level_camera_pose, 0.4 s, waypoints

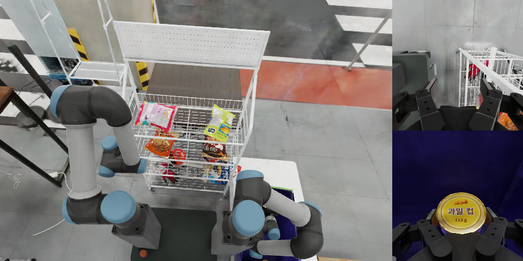R 582 1612 439, 16 57 80, 98 1 -21, 70. L -396 1184 574, 3 99 12, 4 -12 99, 64. Camera 1943, 2 82 57, 100 -3 0
R646903360516557580598501479070 L401796394503599512504488599064

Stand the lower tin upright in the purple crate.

R644925361513554583599500484060 L429812390504600507536492593063
